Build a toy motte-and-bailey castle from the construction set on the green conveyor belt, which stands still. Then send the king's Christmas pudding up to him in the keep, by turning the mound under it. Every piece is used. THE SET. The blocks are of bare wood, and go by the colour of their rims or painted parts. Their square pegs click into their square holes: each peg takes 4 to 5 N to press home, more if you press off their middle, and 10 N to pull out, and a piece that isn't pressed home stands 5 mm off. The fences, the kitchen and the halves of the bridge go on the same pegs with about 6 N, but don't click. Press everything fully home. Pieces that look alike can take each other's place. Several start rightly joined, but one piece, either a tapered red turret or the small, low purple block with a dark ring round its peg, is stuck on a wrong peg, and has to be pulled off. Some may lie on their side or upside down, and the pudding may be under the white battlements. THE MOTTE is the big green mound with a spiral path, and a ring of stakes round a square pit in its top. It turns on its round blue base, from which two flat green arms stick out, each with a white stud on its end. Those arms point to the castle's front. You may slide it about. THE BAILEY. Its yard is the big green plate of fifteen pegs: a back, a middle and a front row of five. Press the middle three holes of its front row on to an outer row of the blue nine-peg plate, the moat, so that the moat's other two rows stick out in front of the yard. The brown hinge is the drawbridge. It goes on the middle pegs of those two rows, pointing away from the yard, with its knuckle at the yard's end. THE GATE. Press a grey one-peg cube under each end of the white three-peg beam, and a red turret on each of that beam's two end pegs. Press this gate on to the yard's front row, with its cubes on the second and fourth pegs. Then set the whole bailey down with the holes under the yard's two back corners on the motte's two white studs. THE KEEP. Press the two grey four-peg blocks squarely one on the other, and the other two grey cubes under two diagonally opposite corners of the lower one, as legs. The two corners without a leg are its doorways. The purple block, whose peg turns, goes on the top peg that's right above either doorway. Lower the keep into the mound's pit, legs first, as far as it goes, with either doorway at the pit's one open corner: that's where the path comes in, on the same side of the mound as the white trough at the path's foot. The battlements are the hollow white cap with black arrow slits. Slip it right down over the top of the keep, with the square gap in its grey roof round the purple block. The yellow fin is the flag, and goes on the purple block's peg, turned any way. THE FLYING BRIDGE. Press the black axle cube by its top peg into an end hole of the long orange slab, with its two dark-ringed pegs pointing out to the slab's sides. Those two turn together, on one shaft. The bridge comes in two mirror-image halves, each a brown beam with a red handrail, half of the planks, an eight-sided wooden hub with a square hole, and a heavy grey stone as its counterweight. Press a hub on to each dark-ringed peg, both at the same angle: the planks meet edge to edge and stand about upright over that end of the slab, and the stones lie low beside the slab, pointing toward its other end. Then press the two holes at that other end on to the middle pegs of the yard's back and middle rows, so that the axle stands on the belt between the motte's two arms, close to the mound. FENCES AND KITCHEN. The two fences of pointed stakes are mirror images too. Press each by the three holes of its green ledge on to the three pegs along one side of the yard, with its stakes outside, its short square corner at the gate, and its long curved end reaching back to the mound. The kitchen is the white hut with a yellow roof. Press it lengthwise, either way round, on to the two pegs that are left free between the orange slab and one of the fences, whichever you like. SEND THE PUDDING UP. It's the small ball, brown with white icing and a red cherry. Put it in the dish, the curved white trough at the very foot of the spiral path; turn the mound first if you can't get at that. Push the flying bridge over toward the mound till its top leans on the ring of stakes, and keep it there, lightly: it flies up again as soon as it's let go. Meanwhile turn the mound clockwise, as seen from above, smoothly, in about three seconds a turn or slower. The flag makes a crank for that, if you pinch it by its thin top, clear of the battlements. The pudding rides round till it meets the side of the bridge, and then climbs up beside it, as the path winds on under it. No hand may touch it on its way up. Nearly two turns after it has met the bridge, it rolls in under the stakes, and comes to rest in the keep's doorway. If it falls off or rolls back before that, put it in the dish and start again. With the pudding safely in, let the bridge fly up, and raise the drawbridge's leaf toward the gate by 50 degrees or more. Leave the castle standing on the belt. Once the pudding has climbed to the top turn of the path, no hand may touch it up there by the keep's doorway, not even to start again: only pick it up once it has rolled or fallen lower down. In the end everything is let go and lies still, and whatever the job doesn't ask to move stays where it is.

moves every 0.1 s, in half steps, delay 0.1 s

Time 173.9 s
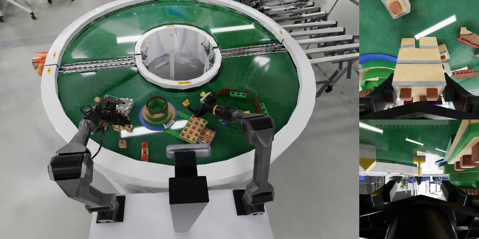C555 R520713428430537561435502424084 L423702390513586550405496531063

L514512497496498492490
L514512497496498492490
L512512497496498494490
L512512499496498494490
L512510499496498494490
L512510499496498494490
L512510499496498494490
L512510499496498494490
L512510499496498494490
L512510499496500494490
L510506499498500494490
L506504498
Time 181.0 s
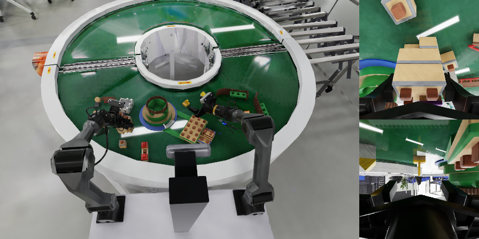C555 R520713428430537561435502424084 L425710391515586549405499531063

L502550462478506503490
L503564448470508502490
L504580434462512502490
L507592418456514501490
L507604406450516503490
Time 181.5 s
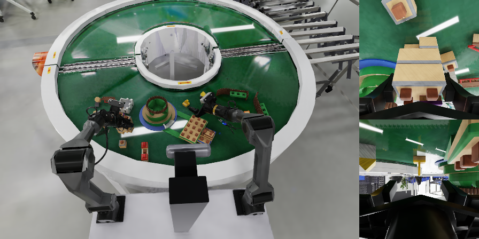C555 R520713428430537561435502424084 L425710391514586549405498530063

L507602408450516501490
L507600408450516501490
L507600408450514501490
L505600408452514501490
L504586424460512500490
L503570442470508500490
L503554456476506501490
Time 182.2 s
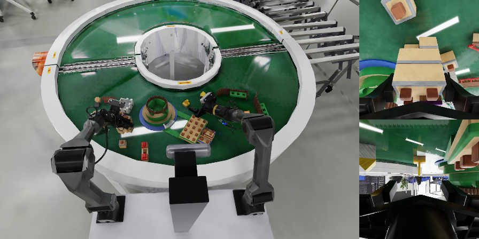C555 R520713428430537561435502424084 L425710391514586549405498531063

L500540470484504499490
L499526482492500500490
L498510494498498500490
L496512492
L499514490
L499514490
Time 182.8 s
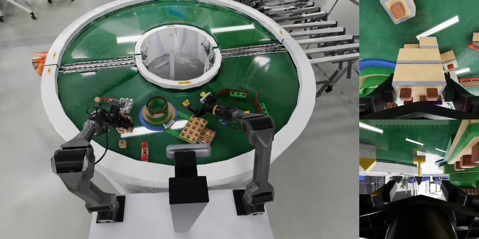C555 R520713428430537561435502424084 L425710391514586549405498531063

L499514490
L499514490
L499514490
L499514490
L499514490
L499512490
L499512490
L498512492
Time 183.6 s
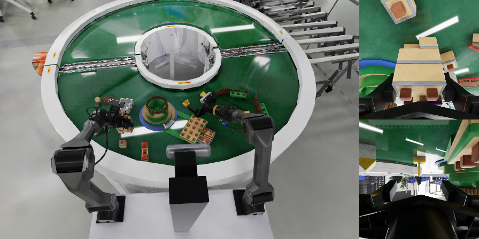C555 R520713428430537561435502424084 L425710391514586550405498530063

L498512492
L499512490
L497510486
L495506482496500502490
L495506482494500504490
L497506484494500502490
L497506486
L497506484496504502490
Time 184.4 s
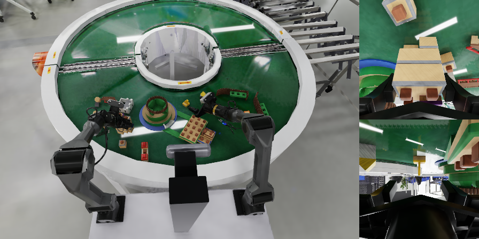C555 R520713428430537561435502424084 L425710390513586550404498528063

L499506484496504502490
L503506484496504502490
L503504490
L504498498
L504496502
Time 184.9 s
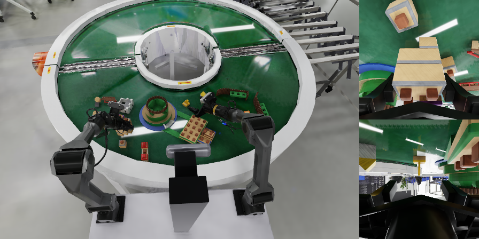C555 R520713428430537561435502424084 L425712388513587548404498529063

L502496506
L498496508
L495496510
L492494508
L490494505
L492494500
L494494498
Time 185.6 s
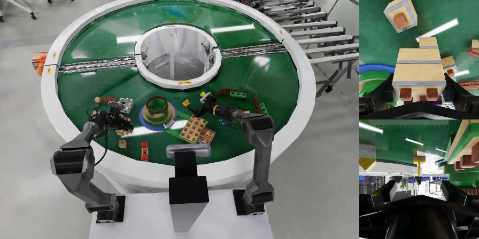C555 R520713428430537561435502424085 L425712389513587548405498530063

L498494494
L500496492
L504496492
L506496494
L504496498
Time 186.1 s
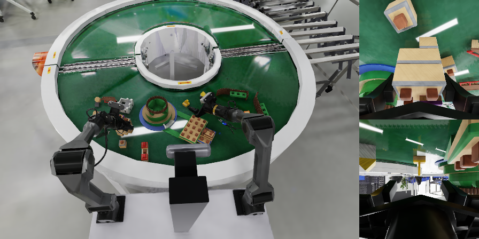C555 R520713428430537561435502424085 L425712388513587548405498530063

L500496502
L500512496492504502490
L501528488484506501490
L501540476478508503490
L502550462472510502490
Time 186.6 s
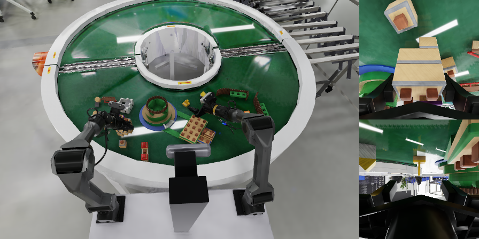C555 R520713428430537561435502424085 L425713389513587547405498530063

L502542462476508503490
L504542464478508501490
L504540466478508501490
L504540464478508501490
L501526478486506501490
L500512492494504502490
L500498502500502500490
L497486512506500500490
L497488510
L497488510
L497490510
L497490510
L497488510
L497488510
L497488510
L497490510
L497490510
L498490508
L498490508
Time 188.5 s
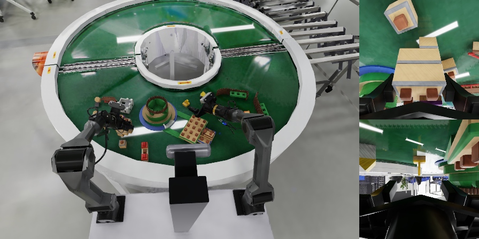C555 R520713428430537561435502424085 L425713389513588546405498530063

L498490508
L498490508
L500508492498500500490
L503528476490500501490
L504540466484502501490
L505550456478504501490
L505560444472508500490
L508570434466510502490
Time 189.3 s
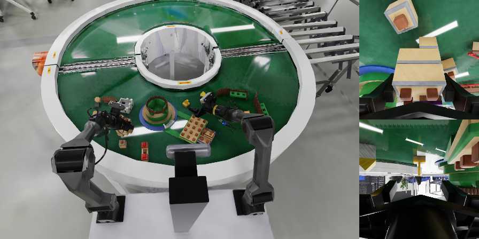C555 R520713428430537561435502424085 L425713389513588546404498529063

L508580422460512502490
L509590410454512501490
L509588414456512501490
L509586414456512501490
L509586414456512501490
L509586414456512501490
L508574428462510502490
L507564440470510500490
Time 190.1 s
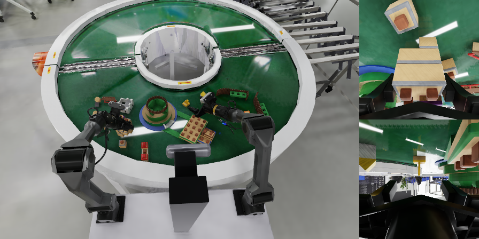C555 R520713428430537561435502424085 L425713389513588546404499529063

L505552452476508501490
L504542464482506501490
L504532472486504501490
L503520482492504502490
L500508492498502500490
L500496502504500500490
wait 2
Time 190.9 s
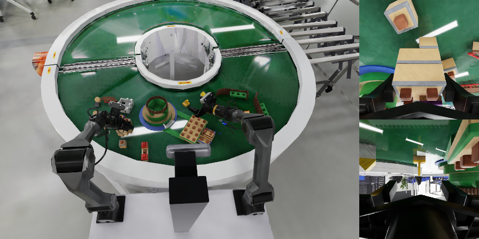C555 R520713428430537561435502424085 L425713389513588547404498529063

hold
hold
L500456500
L500414500504500500490
L511380517508502500490
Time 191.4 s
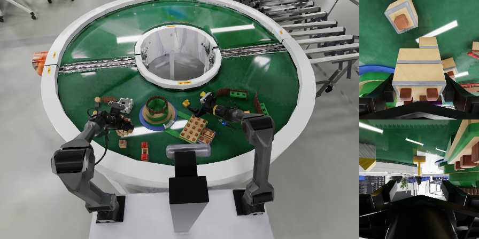C555 R520713428430537561435502424085 L425711388513588547404498529063

L520366533514504501490
L535374546512508501490
L545382551512510501490
L557390553508510498490
L565400556506510498490
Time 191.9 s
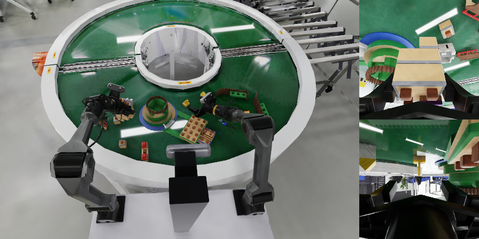C555 R520713428430537561435502424085 L432685399515583553406495534063

L575408556506512498490
L581412555506512498490
L554438535504506500490
L525460513
L504476502
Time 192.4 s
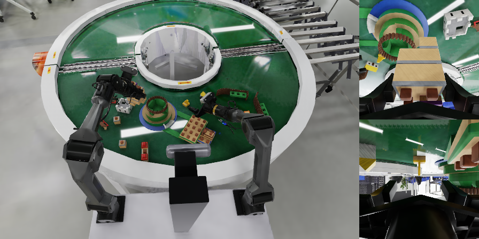C555 R520713428430537561435502424085 L445674408520583553409495541063

L498478500
L498476502506500500490
L500474502508500498490
L500474502508500498490
L498474502506498498490
L500474502506498498490
L500474502506498498490
L498474502508500498490
L498474502508500500490
L500474502506500498490
L496462502510496499490
L492448500512494499490
L492450500512494499490
L492452500510494499490
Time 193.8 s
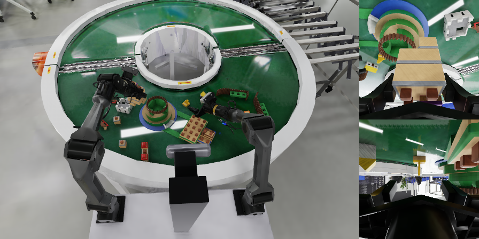C555 R520713428430537561435502424085 L445674408519583552409496540063

L498470500508500498490
L502486500504502500490
L502484500
L500484500
L500482500
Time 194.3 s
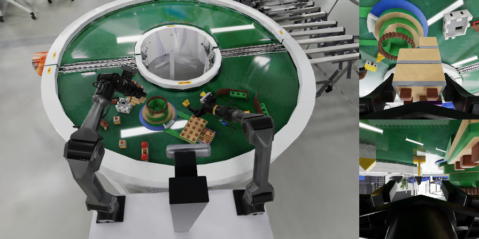C555 R520713428430537561435502424085 L445673409519583553408495540063

L502482500
L500482500
L500482500
L500480500
L500480500
L500480500
L500480500
L500480500
L502480500
L500480500
L527472512504504498490
L553462523504508498490
L563460526504508498490
L569468528504508498490
L566476530506506498490
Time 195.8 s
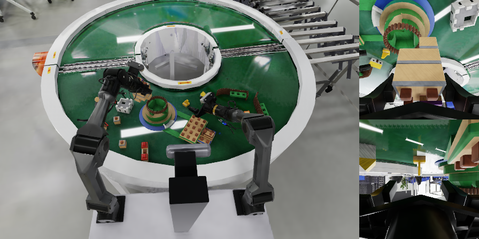C555 R520713428430537561435502424085 L453671413522583552411496544063

L560480530506504498490
L545480523506502498490
L527490510
L514496501506500500490
L508498498506500500490
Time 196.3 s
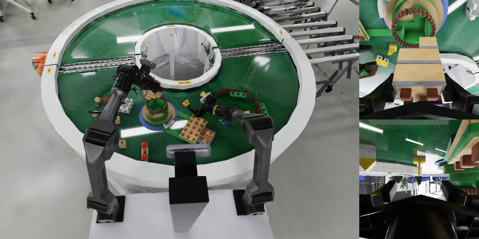C555 R520713428430537561435502424085 L464674418524584549412497548063

L508496500
L506490500506500500490
L506488500506500500490
L504488498506500500490
L504490500506500500490
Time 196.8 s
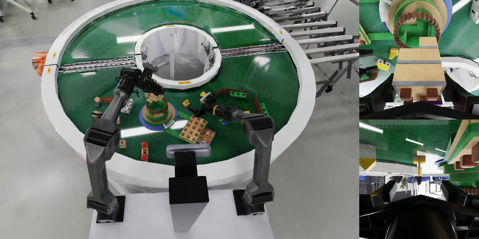C555 R520713428430537561435502424085 L465678417524584548413497549063

L504492500506500500490
L504486500508500500490
L502480500508498500490
L500476500508498500490
L498472502508498498490
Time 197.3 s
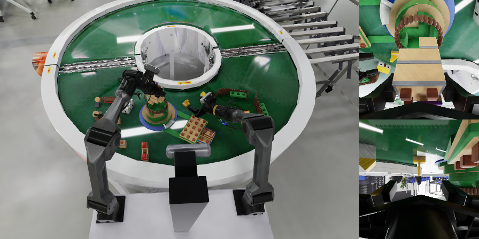C555 R520713428430537561435502424085 L466681417524585547413497549063

L498472502508498498490
L498472502508498498490
L498472502508498498490
L498472502508498498490
L498472502508498498490
L498474500508500498490
L498476500506500498490
L498480498
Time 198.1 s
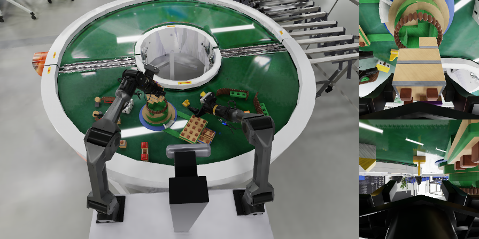C555 R520713428430537561435502424085 L466679417524584549413497549063

L498488498
L498488498
L498488500
L498488500
L498488498
L498488498
L498488498
L498488498
L498488500
L498490500
L500494500
L498494500
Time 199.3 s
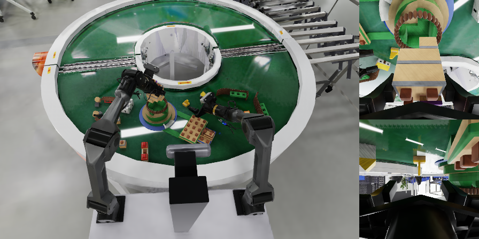C555 R520713428430537561435502424085 L466678417524584549413496549063

L500494500
L500494500
L498494500
L500494500
L500494500
L498494500
L500494500
L498494500
L500512504498500502490
L502526506496500504490
L502534506494500504490
L502540508492500504490
L504540508492500504490
L504536506494500502490
L502528504494500502490
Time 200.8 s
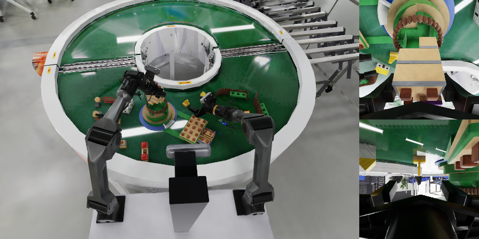C555 R520713428430537561435502424085 L466684418523586546413497549063

L502526504
L502528504494500502490
L502528504494500502490
L502522502
L502514502
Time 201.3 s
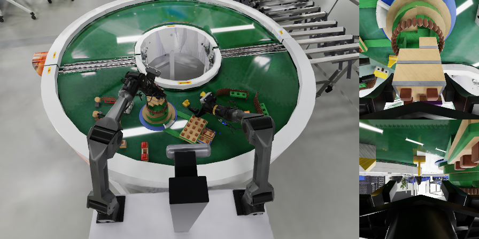C555 R520713428430537561435502424085 L466687419522587545413497549063

L502508500
L500506500
L502506500
L502506500
L502506500
L502506500
L502506500
L502506500
hold
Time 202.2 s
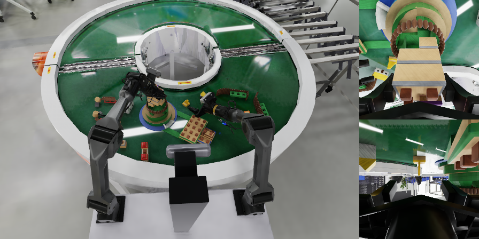C555 R520713428430537561435502424085 L466688419522587544413498549063

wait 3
L500506498
L502514498498502498490
L500516498
L500514498
L498512498
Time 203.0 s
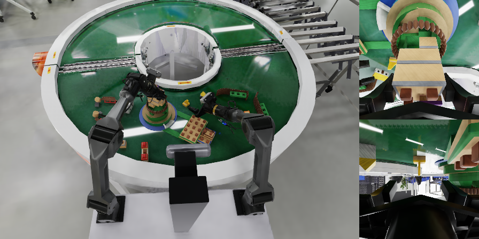C555 R520713428430537561435502424085 L467689419523587543413498549063

L498510500
L498510500
L498510498
L496512498
L496512498
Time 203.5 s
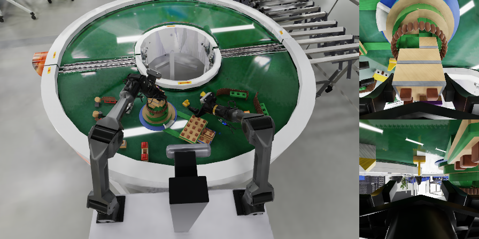C555 R520713428430537561435502424085 L467691419523587543413499549063

L496516496498500500490
L496522496496500502490
L496522494
L494522492494500502490
L494520494
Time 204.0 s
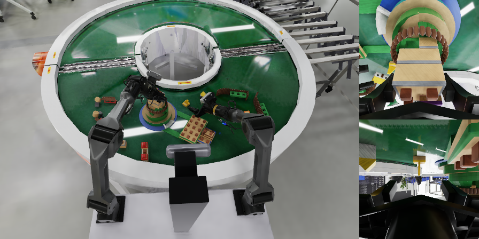C555 R520713428430537561435502424085 L466693418522588542413499549063

L496516494
L496514494
L496514494
L496510496498500500490
L498504498
L498500500500500500490
L498492502502500498490
L498494502
L498494502
L498494500
L498494500
L498494502
L498494502
L498494502
L498494500
L498494502
L498494502
L498494502
L498494500
L498494502
L498504502
L498512502504500498490
L498520502
L498526498
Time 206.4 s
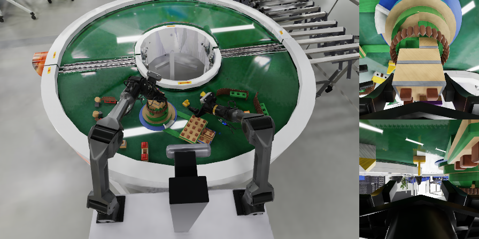C555 R520713428430537561435502424085 L467694419523587543413499548063

L498530500
L500534500
L500540502
L500546502
L500550502
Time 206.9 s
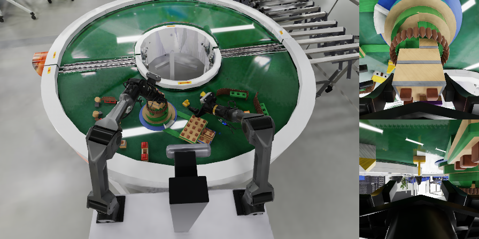C555 R520713428430537561435502424085 L466694418524586545412499548063

L500550502
L498544496492502502490
L497540490490502503490
L495542484488502503490
L493548478484502505490
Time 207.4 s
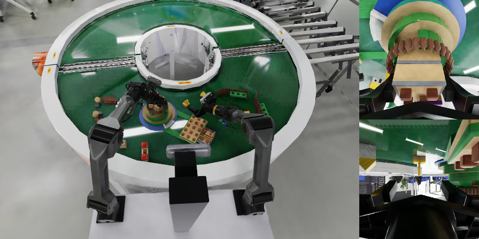C555 R520713428430537561435502424085 L466701419523587543413499549063

L493544480486502505490
L493542480486502505490
L493542480486502505490
L493542480486502505490
L495530486490502503490
L497520490494502502490
L498508496498500500490
L500498500502500498490
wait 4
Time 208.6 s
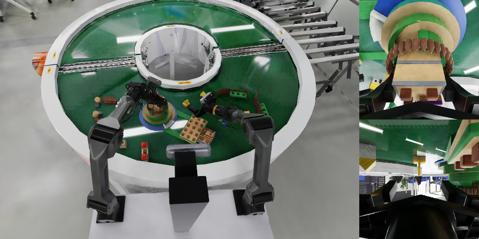C555 R520713428430537561435502424085 L466702419523587543413499549063

hold
hold
hold
hold
L502500500500500500523
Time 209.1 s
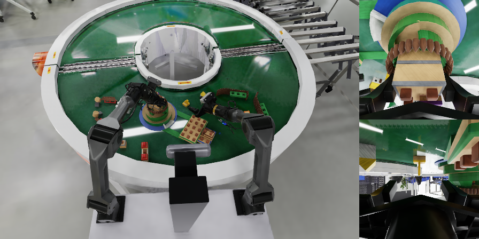C555 R520713428430537561435502424085 L466701419524587544413499549063

L502500502500500500523
L502498500498500502519
L500496498
L498482496
L496470492
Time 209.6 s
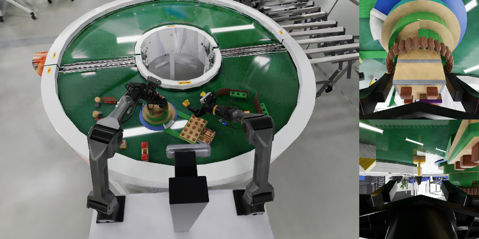C555 R520713428430537561435502424085 L467701419524587544413500549085

L495456488
L493446486
L491440485
L489440485
L489458489
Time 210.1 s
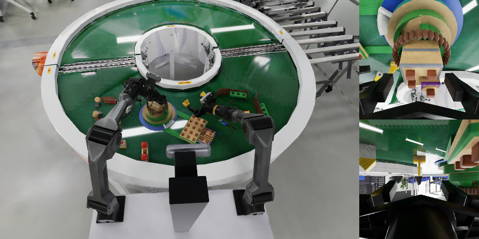C555 R520713428430537561435502424085 L467693417525587543413500550085

L490476493
L492490496
L492496498
L492496498
L492496498
L492496498
L492496498
L492496498
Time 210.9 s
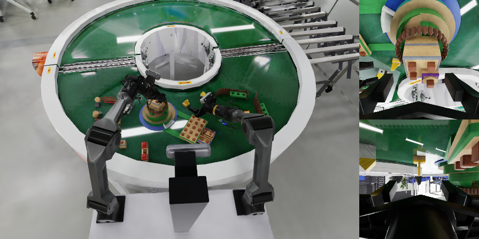C555 R520713428430537561435502424085 L466689416525587543413500550085

L494494500
L496494500
L498496500
hold
hold
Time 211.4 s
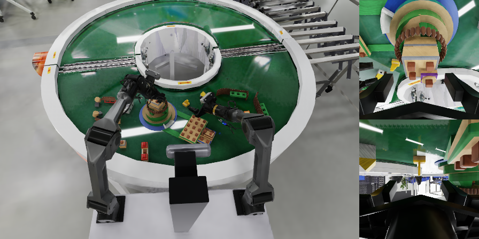C555 R520713428430537561435502424085 L466689416524587543413499550085

L486462503504498498500
L470424506508496496500
L443434513510492497500
L425464514508490498500
L419496517506490498500
L423524516502492498500
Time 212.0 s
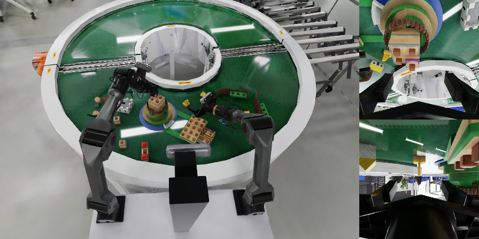C555 R520713428430537561435502424085 L456679418522585549410498544085

L425536516502492498500
L427540516502492498500
L429542512502490498500
L431546510502490498500
L433548508502490498500
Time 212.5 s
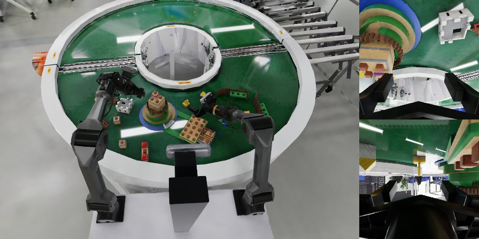C555 R520713428430537561435502424085 L438685419518585550407498537085

L436554506502490498500
L438556504502490498500
L438558502500490498500
L442564501498490498500
L448570499498490498500
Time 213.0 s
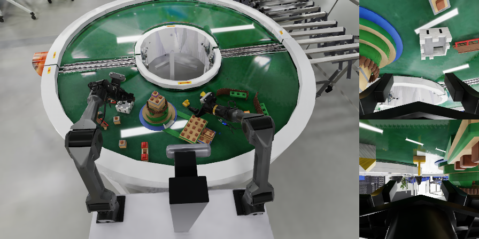C555 R520713428430537561435502424085 L424696419514585551405498530085

L456574499496492498500
L470562500496494498500
L486560507494496498500
L495556512
L499556512
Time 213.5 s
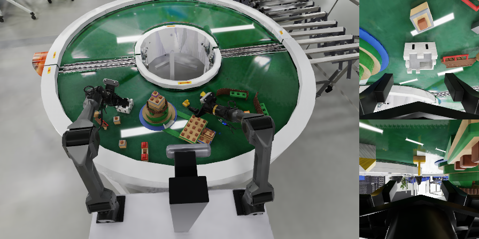C555 R520713428430537561435502424085 L415705418511585551403498525085

L501550510
L502544508496498496500
L502540506
L502538504
L502534504
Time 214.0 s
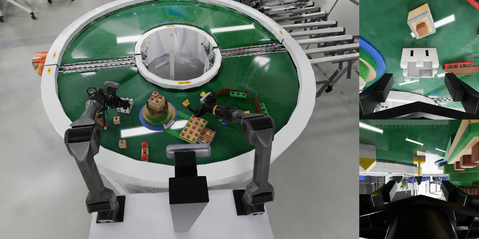C555 R520713428430537561435502424085 L415711420511586550403499524085

L500536504
L500534504496500498500
L502530502
L502522500
L502516500
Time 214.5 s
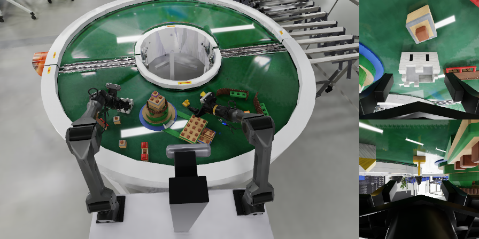C555 R520713428430537561435502424085 L415715421512586549403499524085

L502514500
L502514500
L502514500
L502514500
L502512500
L502510498
L500506498
L500506498
